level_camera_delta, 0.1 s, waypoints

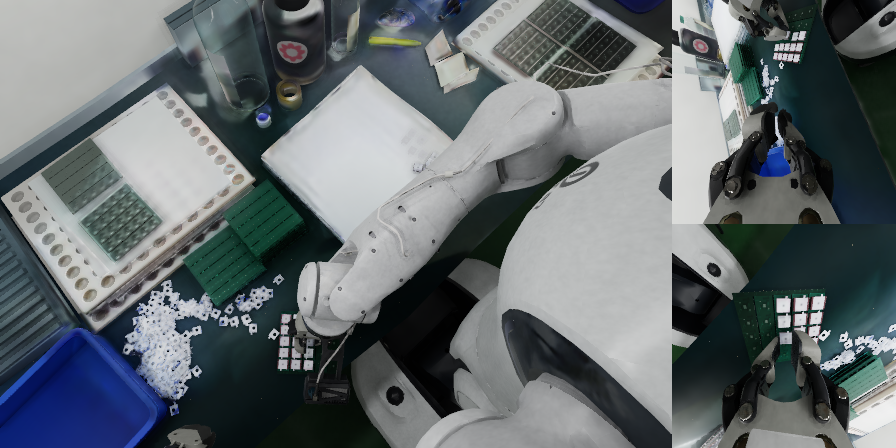R -48 793 27, -21 95 -23, -98 -21 4, 15. L -201 690 -113, 37 58 73, 22 71 -67, 0. Camera 819, 0 95 30, 100 0 0

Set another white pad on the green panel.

R500508500500500500493 L500500500500499500501
